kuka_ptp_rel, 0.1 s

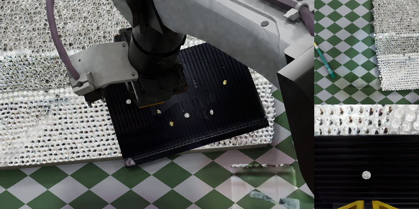R joints 37 118 88 -57 -9 -70, 298 33 54, -7 15 -99, 95 30 -2, 5. L joints 14 76 97 -84 6 11, 267 278 318, 46 2 -89, 2 -100 -1, 94. Camera 8 5 718, 38 1 -93, 0 -100 -1

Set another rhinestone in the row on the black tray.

R: PTP_REL {A1 0.17, A2 0.16, A3 -0.23, A4 0.41, A5 0.01, A6 0.15}
R: GRIP(0.1)
